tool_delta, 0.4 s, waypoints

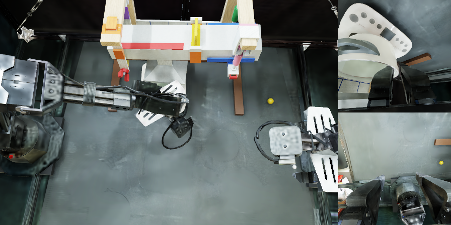R 267 558 108, -16 99 1, 3 0 100, 60. L -54 749 335, -28 86 44, -74 10 -67, 4. Camera 836, 0 93 36, 100 0 0

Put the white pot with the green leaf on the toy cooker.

R499500500500500500501 L506506508498498501496
